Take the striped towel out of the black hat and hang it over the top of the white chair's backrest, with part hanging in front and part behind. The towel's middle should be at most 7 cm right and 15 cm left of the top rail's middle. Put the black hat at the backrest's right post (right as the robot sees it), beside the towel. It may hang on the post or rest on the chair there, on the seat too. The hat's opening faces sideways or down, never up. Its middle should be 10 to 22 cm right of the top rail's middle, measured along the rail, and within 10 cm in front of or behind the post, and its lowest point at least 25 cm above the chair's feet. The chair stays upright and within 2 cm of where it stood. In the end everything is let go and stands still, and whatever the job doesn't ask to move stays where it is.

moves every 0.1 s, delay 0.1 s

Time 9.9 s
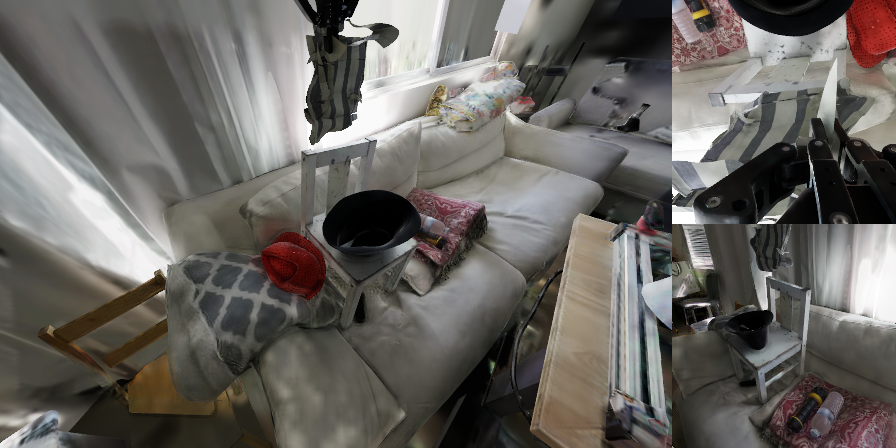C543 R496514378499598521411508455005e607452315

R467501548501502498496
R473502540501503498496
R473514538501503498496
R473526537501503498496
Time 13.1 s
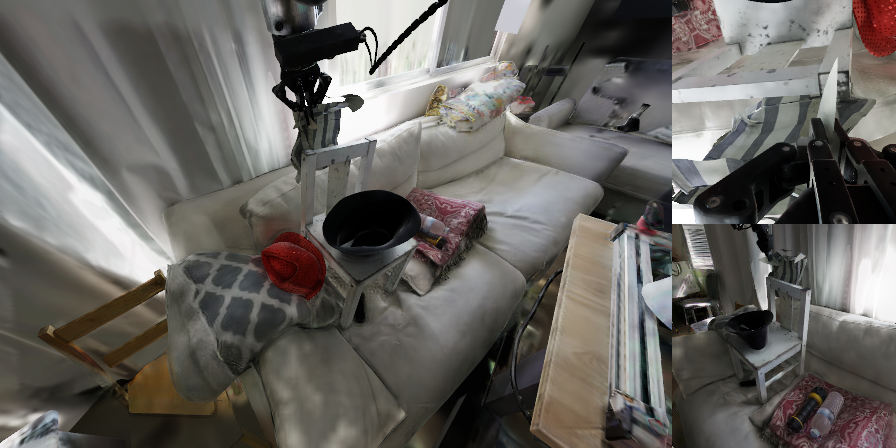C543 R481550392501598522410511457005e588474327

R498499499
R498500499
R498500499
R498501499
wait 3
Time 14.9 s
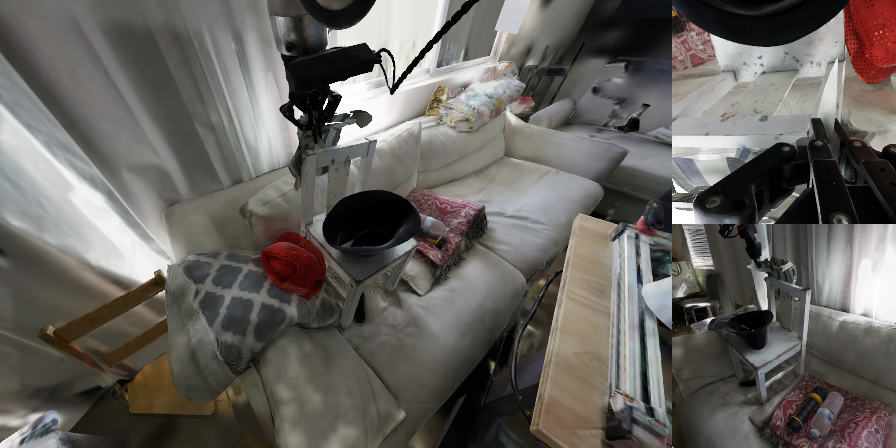C543 R486556378500598521411510456005e595464322

R520520481498501498496
R515521486497502498496
R511521491496502498496
R508516494497502499496
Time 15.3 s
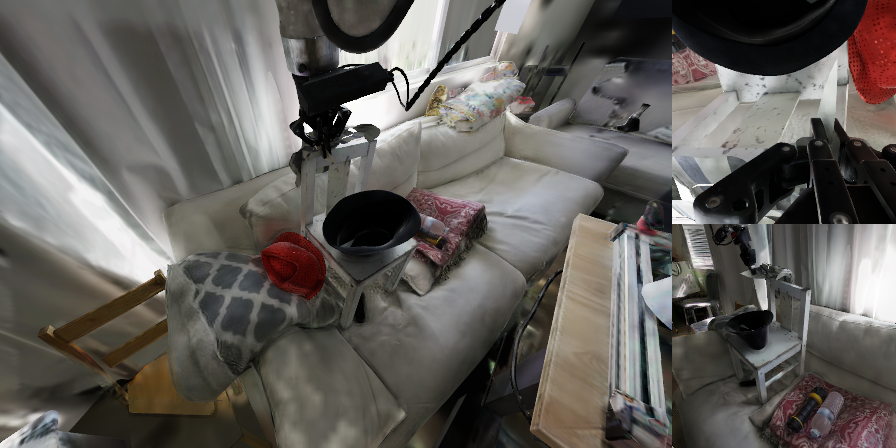C543 R490562372502598520411511455005e597461320

R505515496496502499496
R503515497496502499496
R501515498496502499496
R500516498496502499496
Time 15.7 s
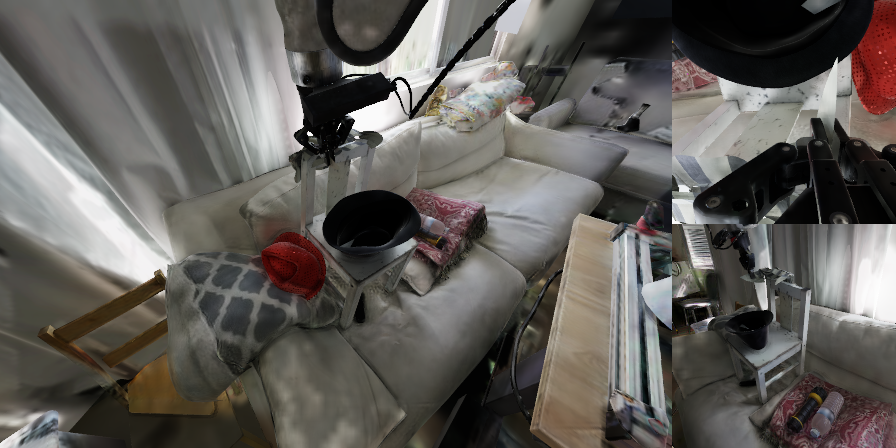C543 R492566371503598519411512455005e597461321

R499516498495502500496
R499516498495502500496
R498516498495502500496
R498514498496502500496
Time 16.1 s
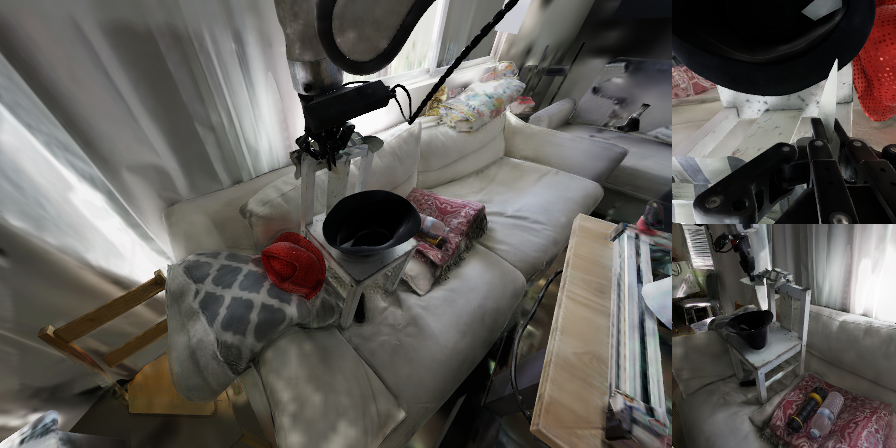C543 R493569370504598518411512455005e596462321

R497511499496501500496
R497508499497501500496
R497505500497501500496
R497504500497501500496
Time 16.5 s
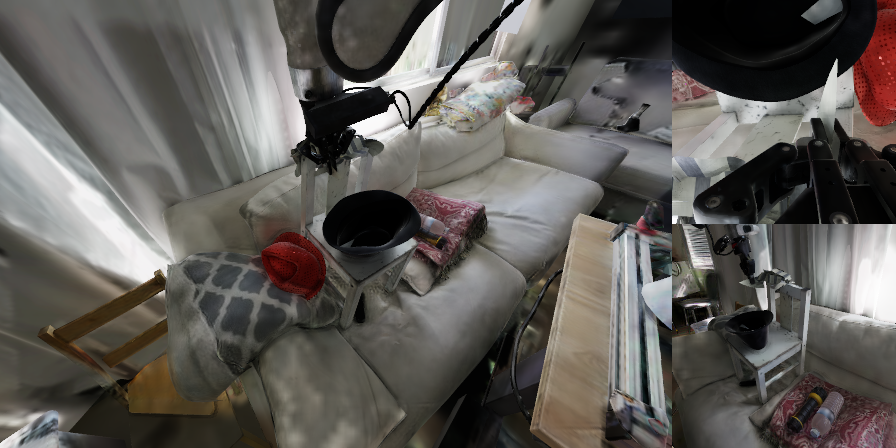C543 R493571370505598517411512455005e595463322

R497504500497501500496
R497504500
R497503501
R497502501
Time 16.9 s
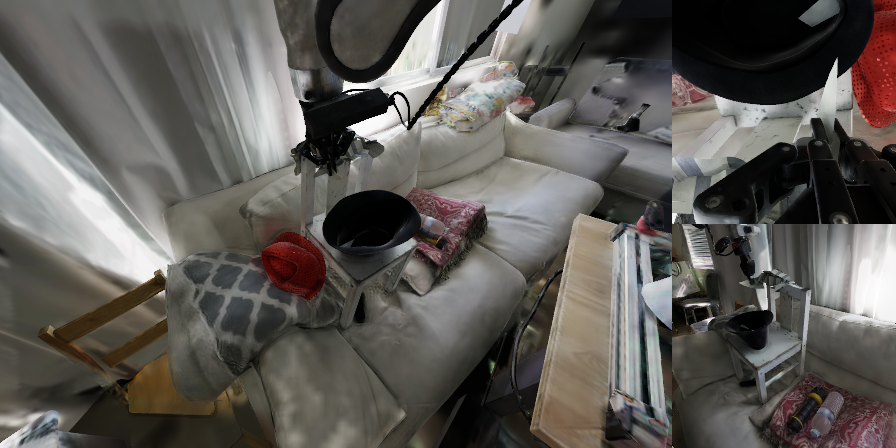C543 R492572369505599515411511456005e595463322

hold
hold
R500497499
R500497499
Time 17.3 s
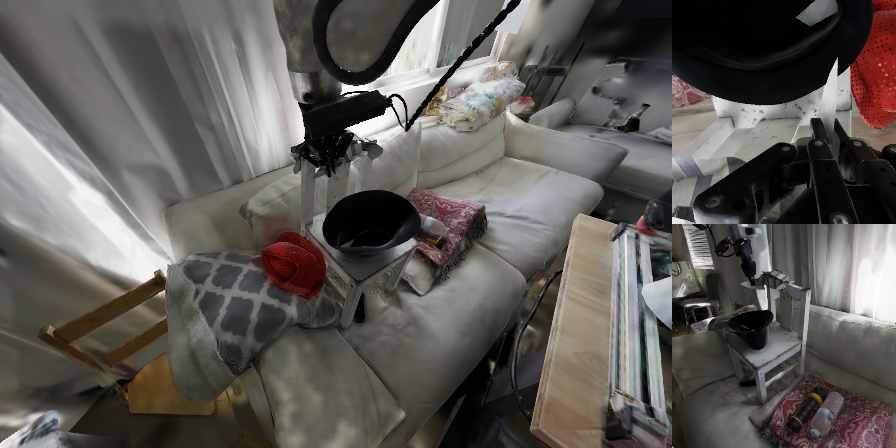C543 R492573370505599514411510456005e594464323

R500497499
R500498499
hold
hold
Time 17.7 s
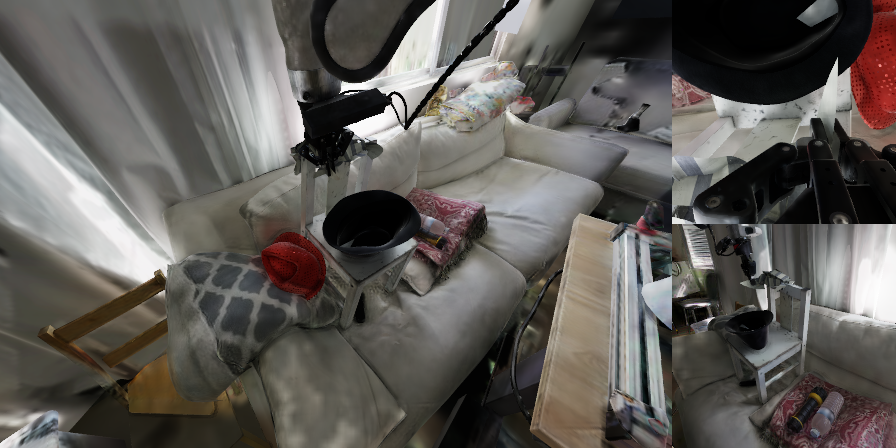C543 R492572370505599514411511456005e594464323

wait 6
R501500500500501500540
R501500500500501500540
R501500500500501500540
R501500500500501500532
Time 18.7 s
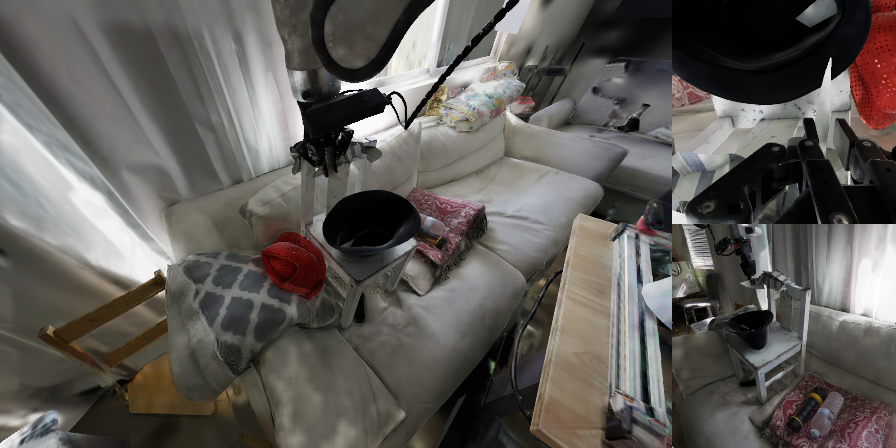C543 R492572370505599514411511456021e594464323

R501500500500501500524
R501500500500500500514
R501500500501500500505
hold
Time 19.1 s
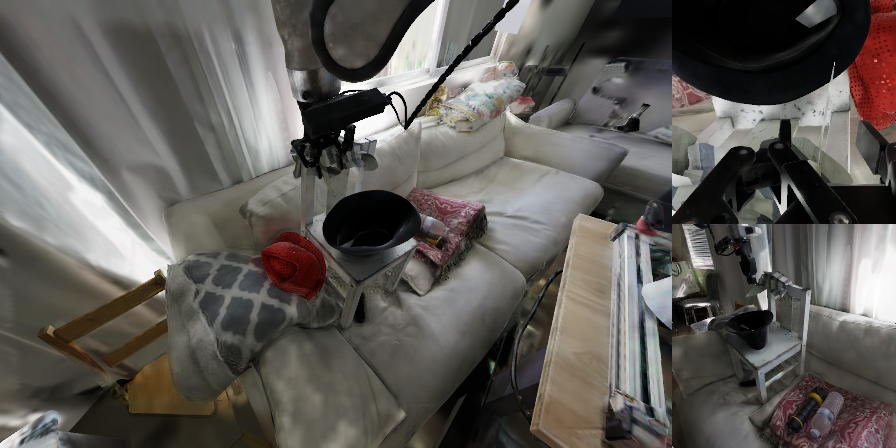C543 R492572370505599514411511456049e594464323

hold
hold
hold
hold
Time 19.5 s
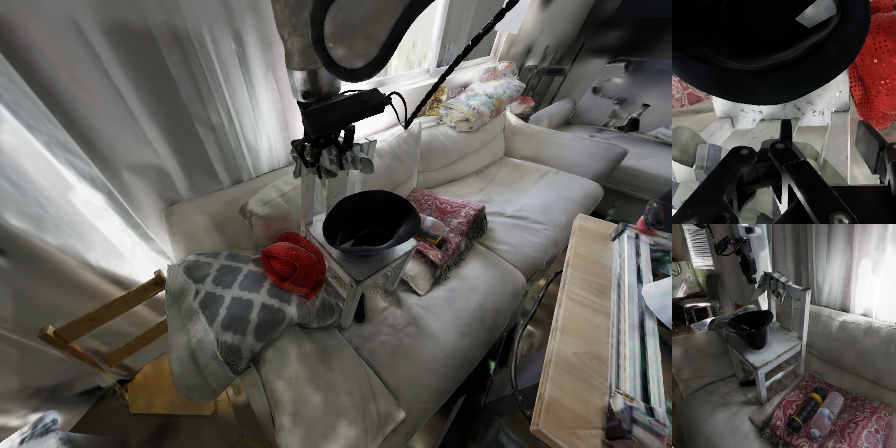C543 R492572370505599514411511456048e594464323

hold
R502500501
R517495485498501504500
R532490468495501508500
R551489459490502514500
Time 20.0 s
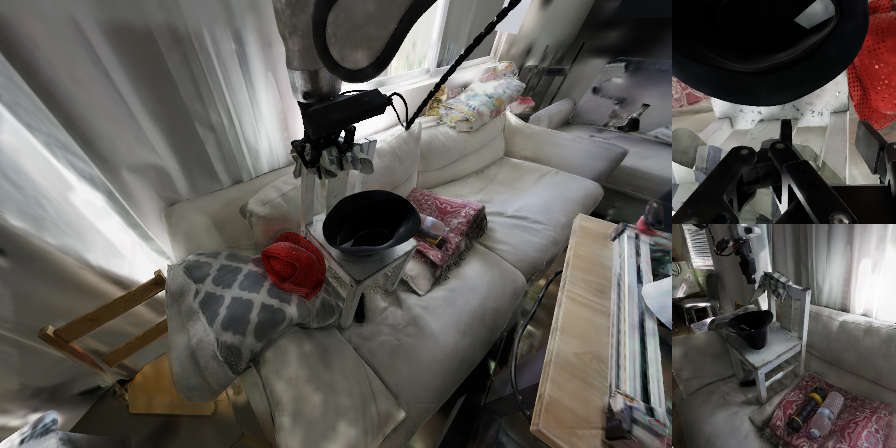C543 R492572368503599513411509456048e596462322

R566488456488502517500
R579496472484501523500
R568500485488500518500
R565506497488500519500
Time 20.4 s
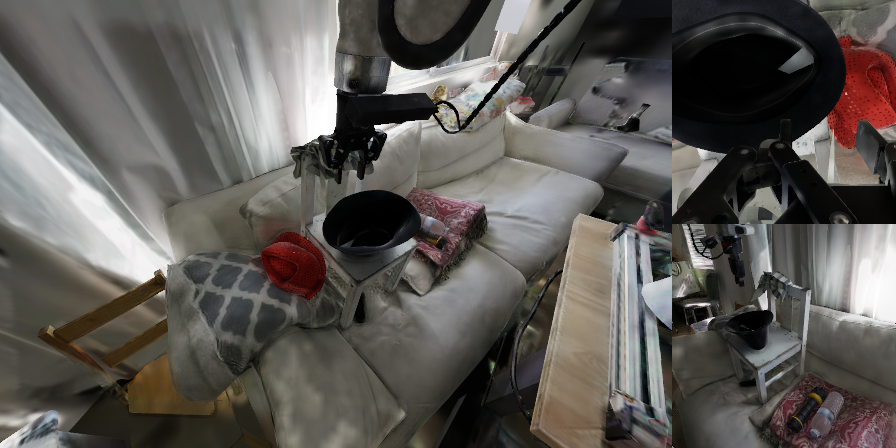C543 R505570357485599498410486459048e610450317

R550507501492500517500
R545510502490500519500
R540510504492500518500
R544512507490500520500
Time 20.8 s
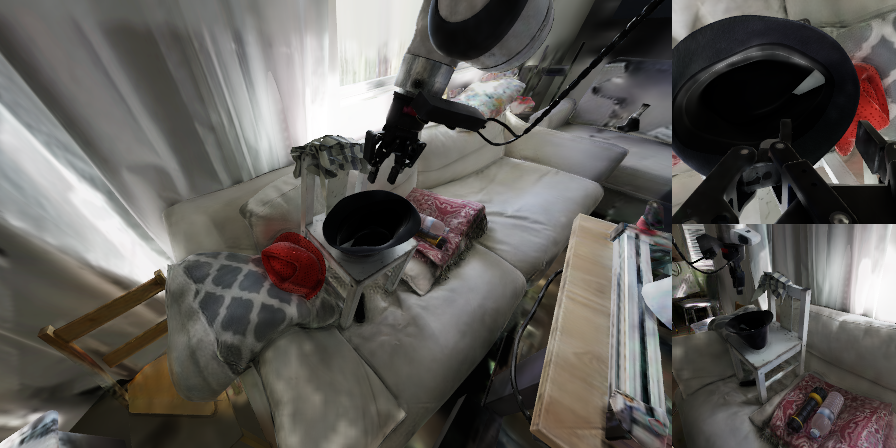C543 R522573358467594487413465465048e621445314

R537509508491500518500
R545511510488500523500
R533506506490499519500
R543508508486500525500
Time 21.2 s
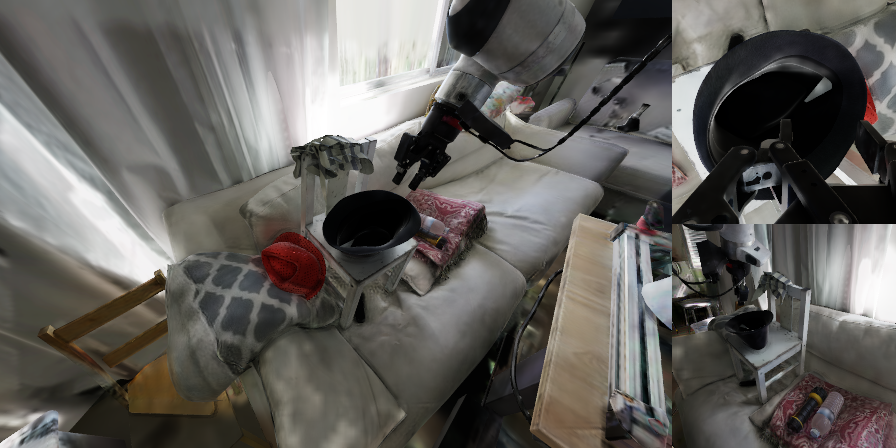C543 R536578361450584478420446473048e626444315

R545517509483501531500
R550528511479502537500
R536550511478503539520
R518570509477504541520
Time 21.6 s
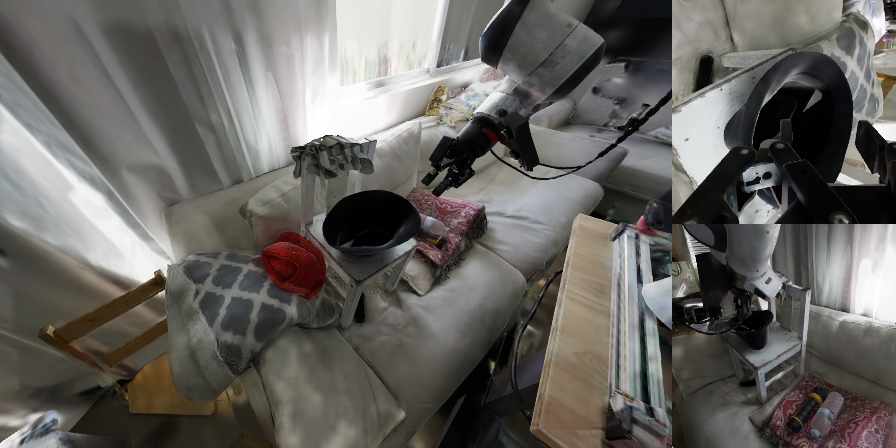C543 R552583361430563466437423486049e633447325

R498559508483503531518
R485542510490502521509
R479520512496501513500
R479501513500500508500
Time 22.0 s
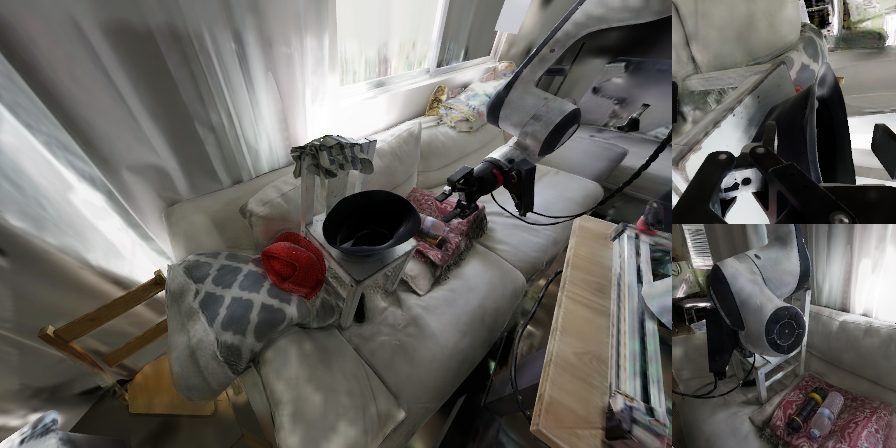C543 R559600360416537460459409503069e640464350

R483491513501499505500
R486489511502499504500
R490493507501500503500
R496497502
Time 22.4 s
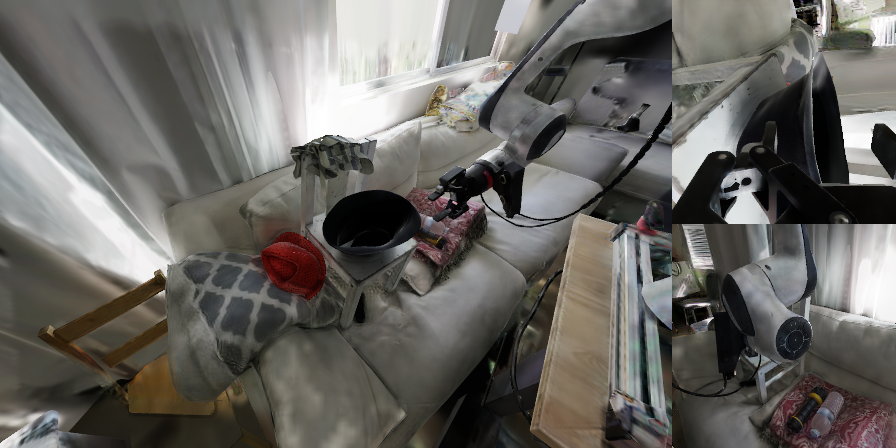C543 R555599363415533459463407502069e640468354

hold
R501501499
R502502499
R502502498
R502502498
R502502498
R502502499
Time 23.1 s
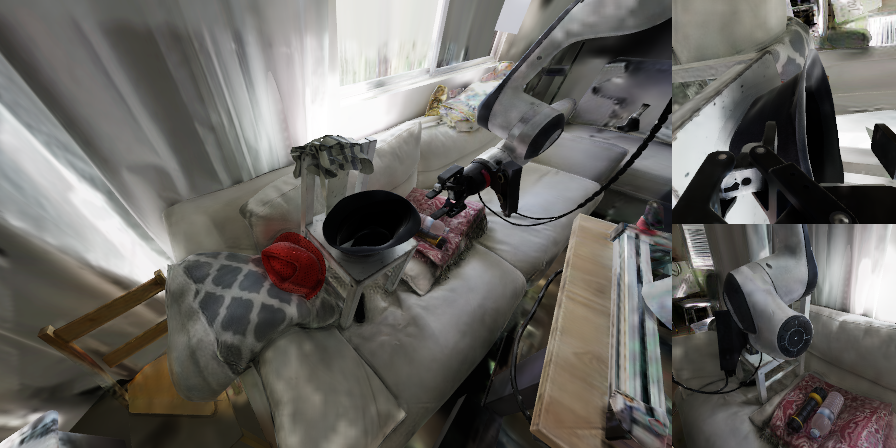C543 R554599363414532459464407502069e640468353

R502501500
hold
hold
hold
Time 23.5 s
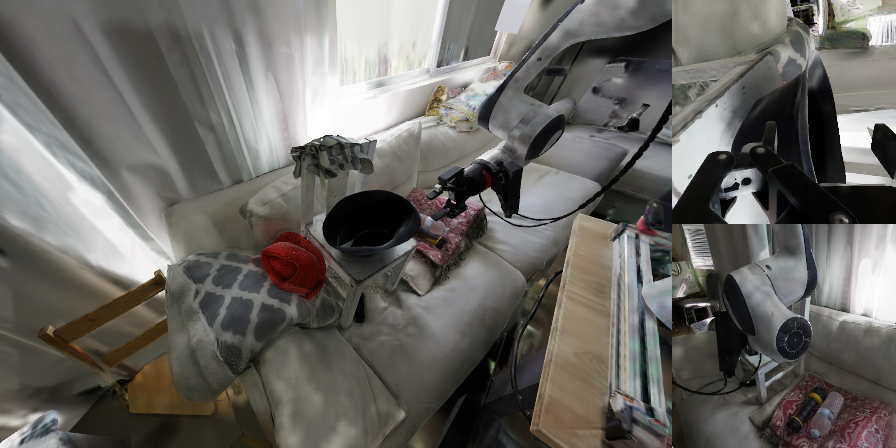C543 R554599363414532460464407503069e640468354

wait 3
R492507496
R485513492
R485513492
R481516490
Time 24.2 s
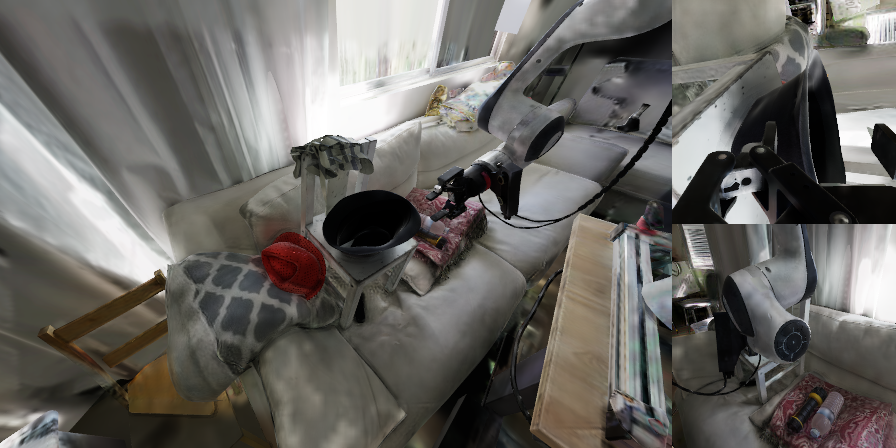C543 R553600362414531460465406503069e640469354

R480517492
R479518494502499498500
R483515497502499497500
R484513498502499497500
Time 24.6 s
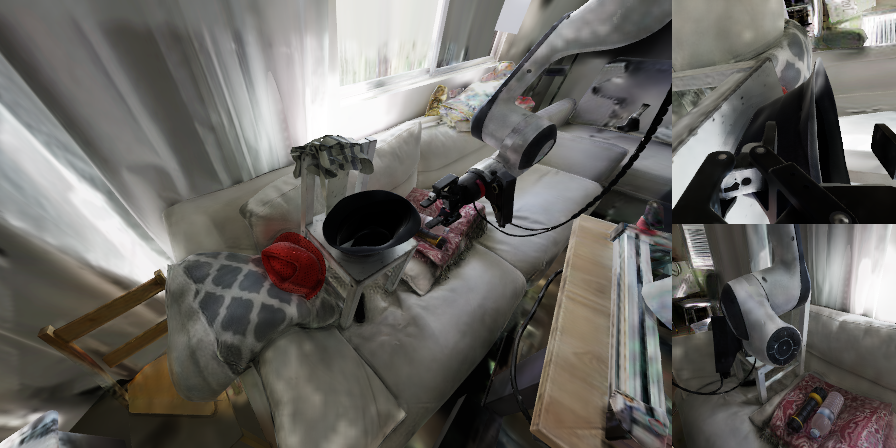C543 R549602359413530459466406504069e638472356

R485512500502499498500
R486511500502500498500
R486511500502500498500
R486511499502500498500
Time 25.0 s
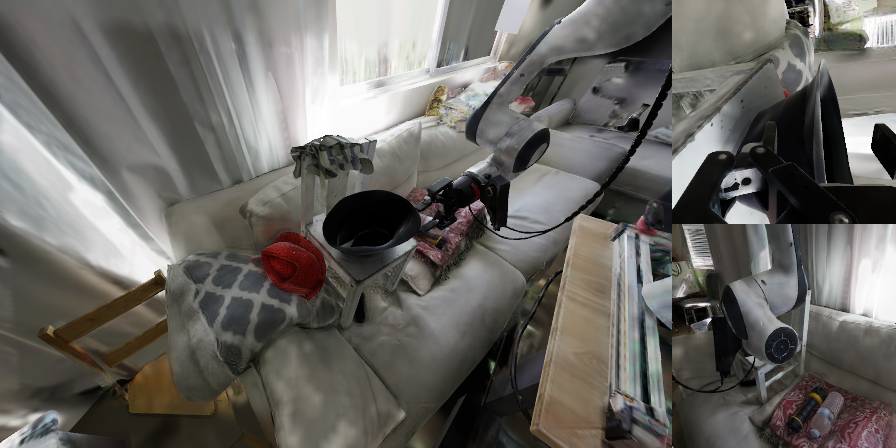C543 R546604358414530459466406504069e636473357

R486511498502499498500
R487510499502499497500
R489509500502499497460
R491508501502500497460
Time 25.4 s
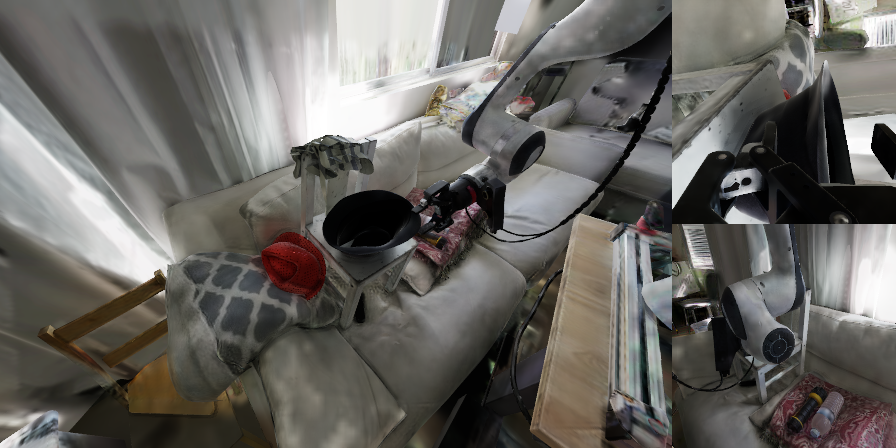C543 R544605357414529459466406504068e635474358

R493507502502500498460
R494507502502500498460
R495507502502499498460
R495507502502499498463
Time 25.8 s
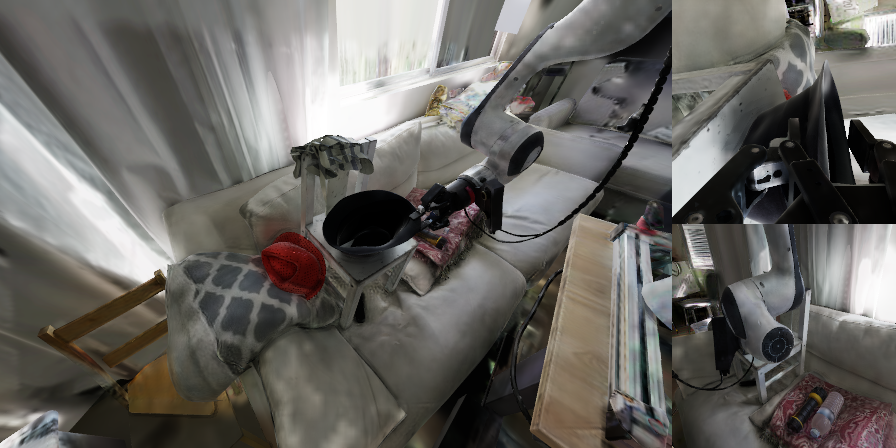C543 R543605356414530459466406504033e635475358

R495506502502499498473
R496504501501499498482
R498502500501500499492
R499500500500500500494
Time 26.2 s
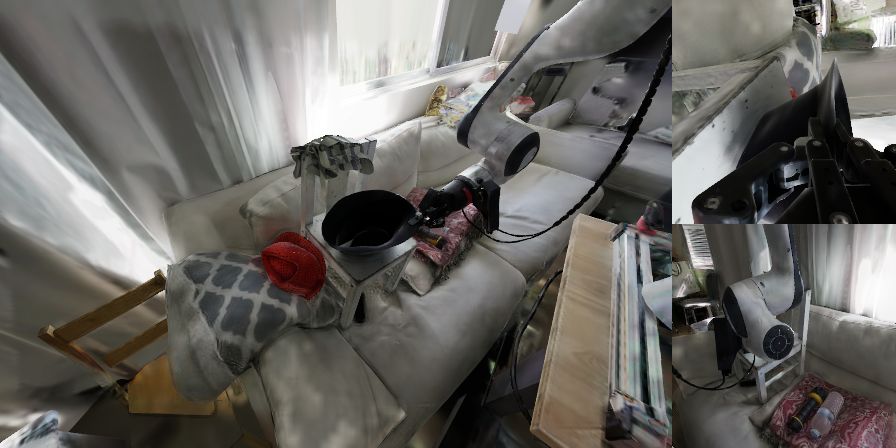C543 R542607357414532459464407502007e634475358

R500500500500500500494
R500500500500500500494
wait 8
R508497500
R515494500
R520492499
R524491499
R527489499
R527488498
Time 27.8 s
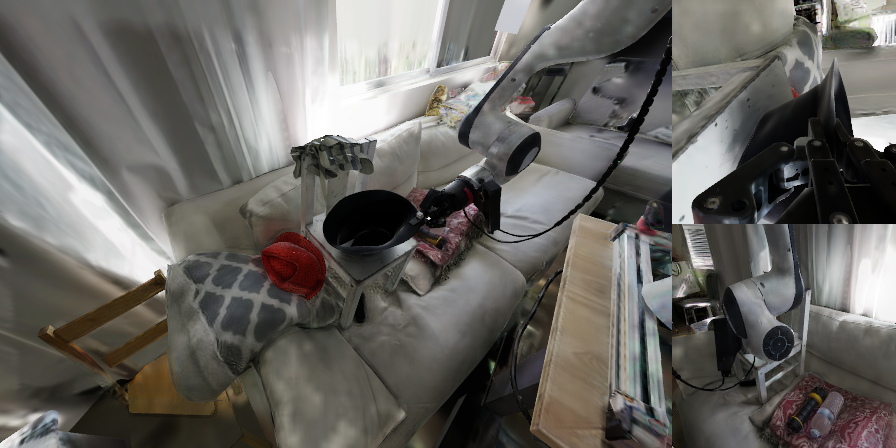C543 R544607357414532460464407503007e634475358

R526486496
R524485495
R522484494
R521483493
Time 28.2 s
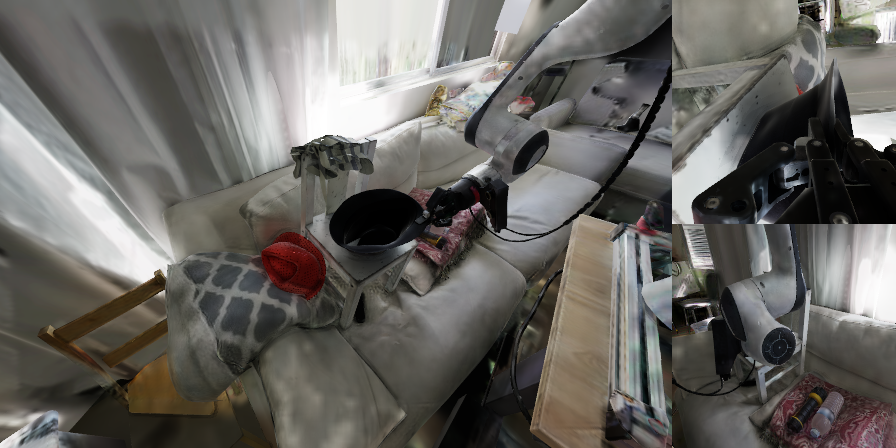C543 R548607358414534461463407503007e636474357

R518483493
R515483493
R513484494
R512485494499498502494
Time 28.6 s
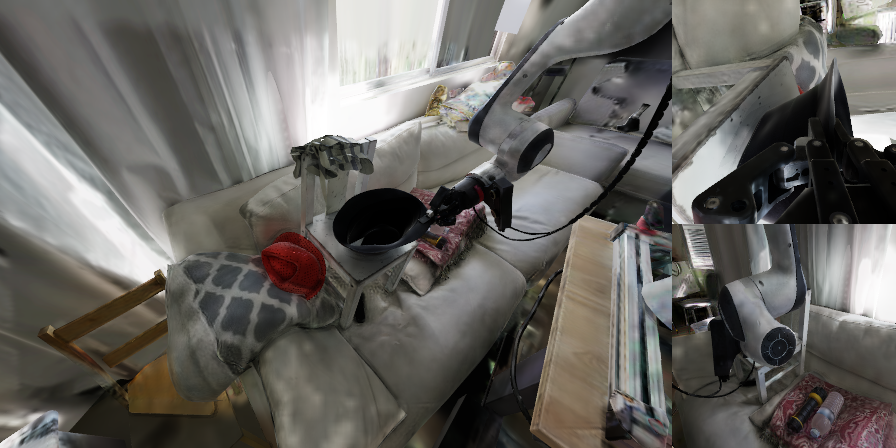C543 R550607358415534461462408502007e637473357

R511485494499498502494
R511486494499498502494
R510487495
R507491497
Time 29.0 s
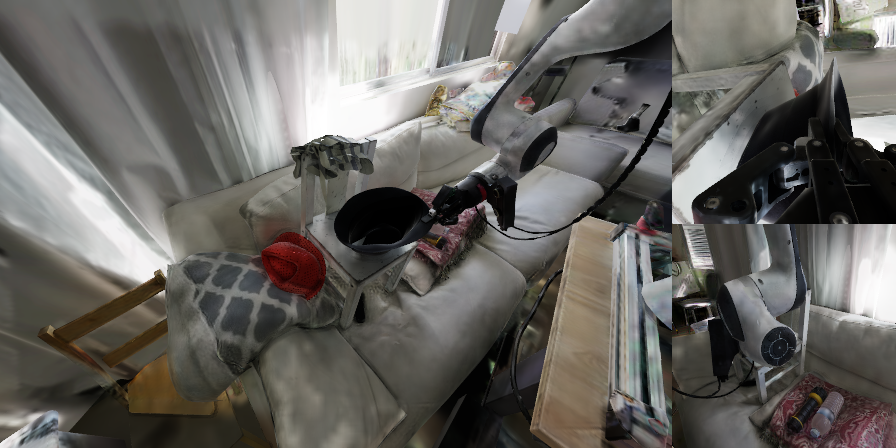C543 R551605357415533460463407502007e637471356

R504495498
R501498499
hold
R498502500
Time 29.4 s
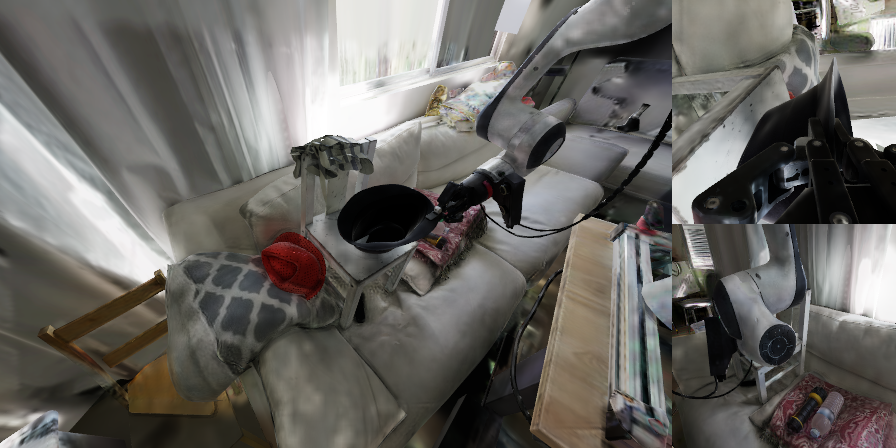C543 R553602356415532459464407502007e638469354

R498502501
R498502501
R498502501
R498502501
R498502501
R498502501
R498502501
R514488510507499490494
R530473519514498480494
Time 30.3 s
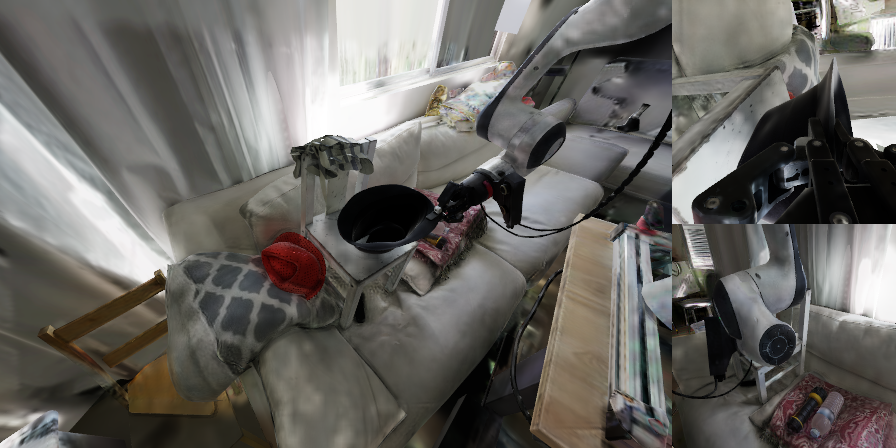C543 R553602356415533459463407502007e638468353

R545458528521497471494
R555443530525496465494
R559435528528496463494
R561434525529497462494
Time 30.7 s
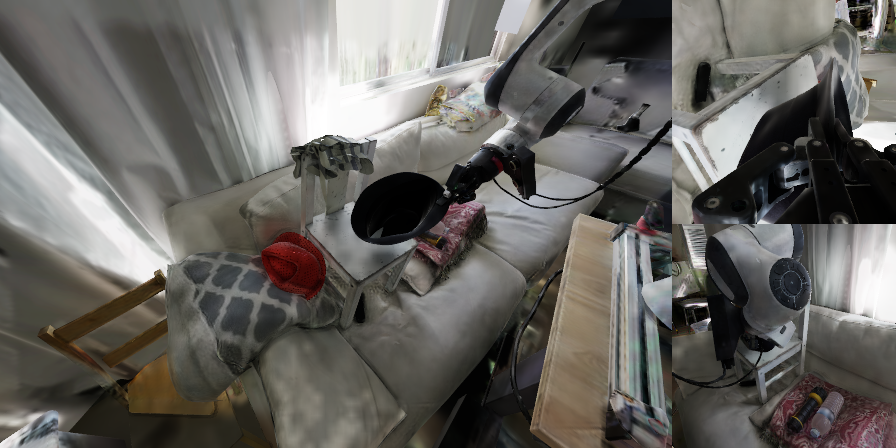C543 R563595366427558463443419486007e637455339

R555440524529497463494
R549448526528498464494
R531459536528498465494
R515467546527498466494
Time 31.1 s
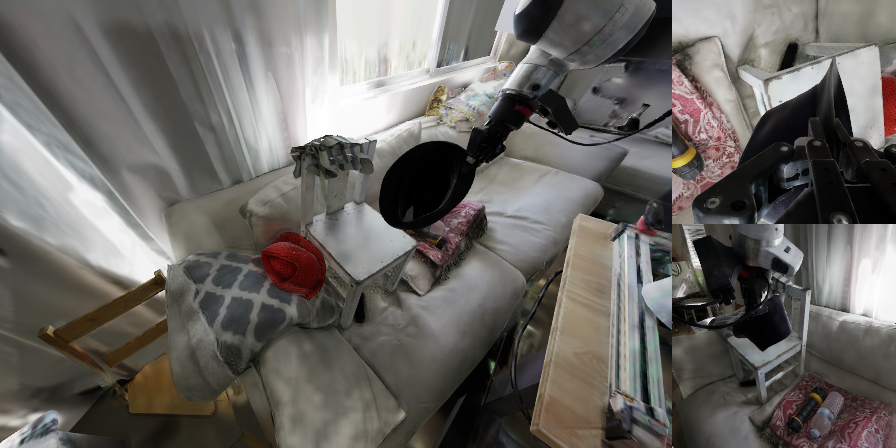C543 R578578375458588479419453464007e636440310

R489481555526498469494
R481491543518499481494
R465498547515499485494
R470504538510499491494
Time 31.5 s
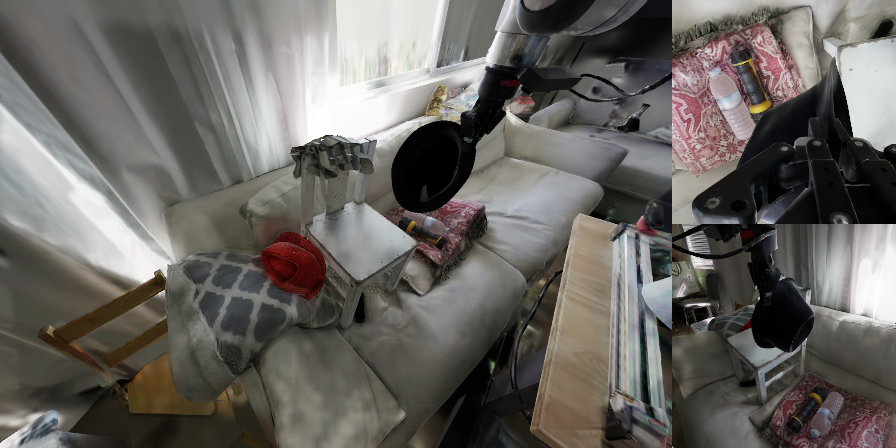C543 R579571388489599501411491455007e635439304

R459507550512499487494
R448510558513498484494
R436510566515497480494
R429512570516497478494
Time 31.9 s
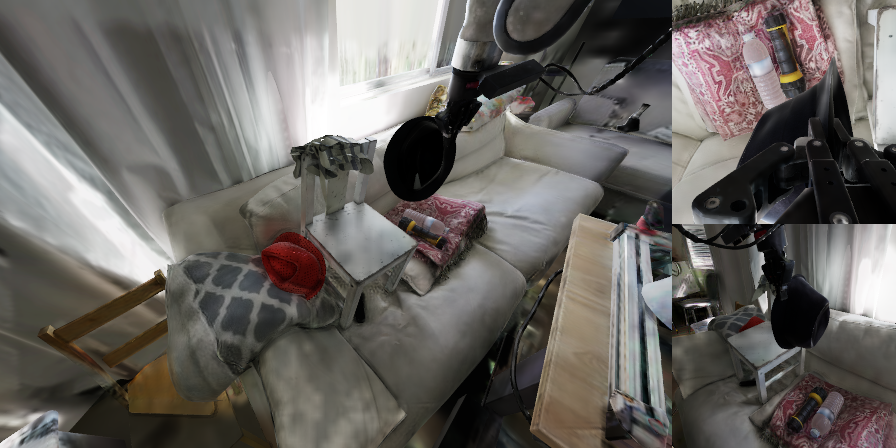C543 R570571400506599516413513453007e631443315

R426514556513498481494
R426517540510499484494
R433518515506500490494
R441516497503500495494
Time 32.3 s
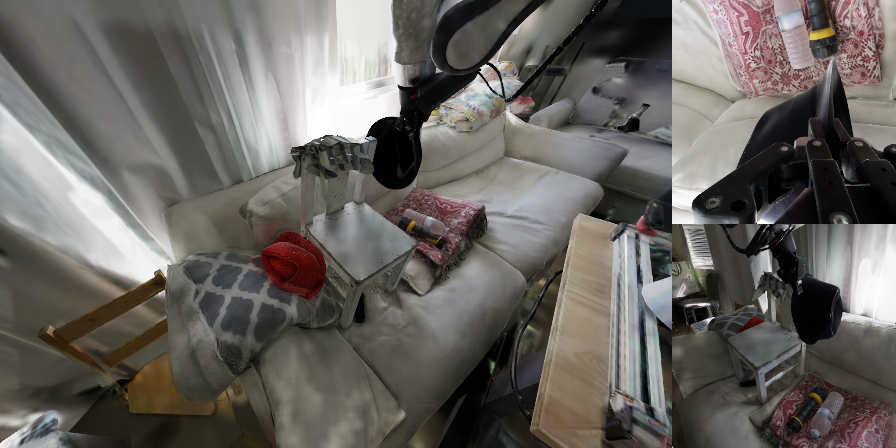C543 R551573413525592530419536454007e619453330

R448513485
R453509479
R463511482
R471515485
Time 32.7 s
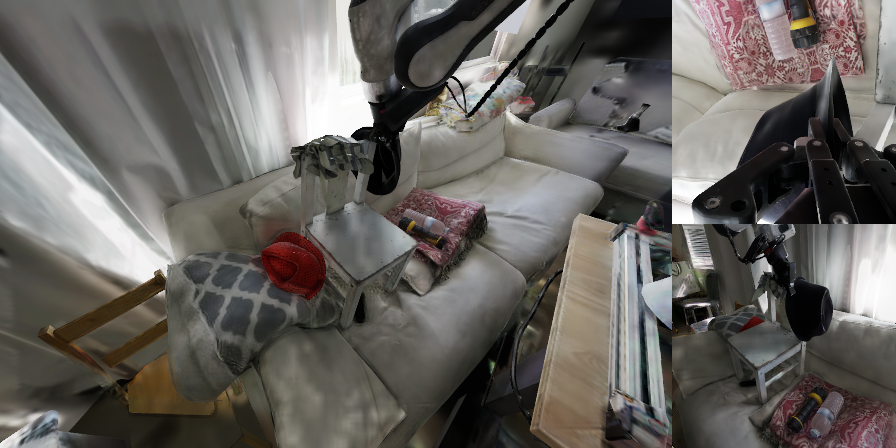C543 R536577408527591532420540456007e609460334

R482514493
R490511499
R495506502
R496503503
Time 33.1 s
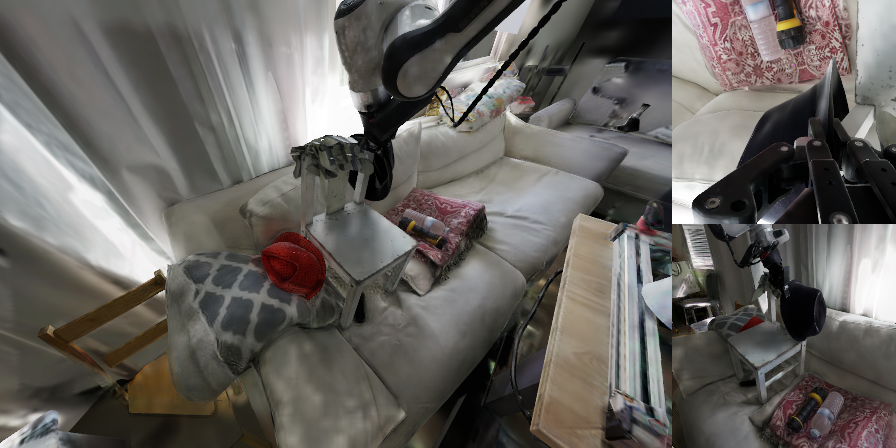C543 R531580405527591532420540456007e606463334

R496501502
R496501500
R497501500
R498501499
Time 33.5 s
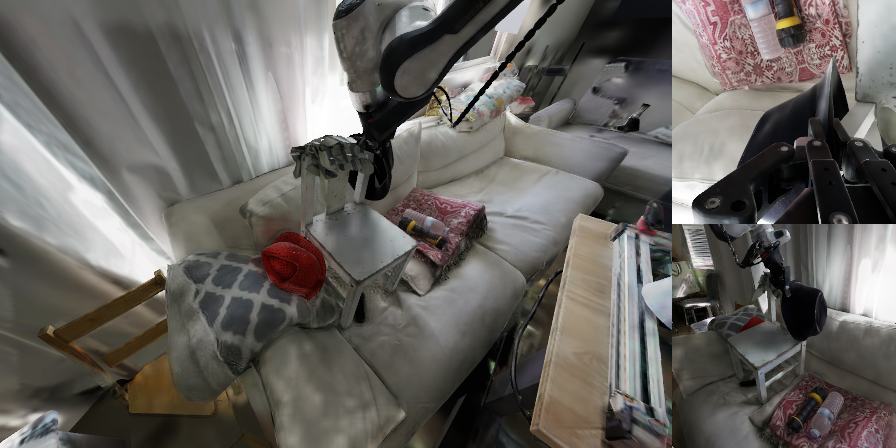C543 R530580405527591532419540456007e605463335

hold
hold
hold
hold
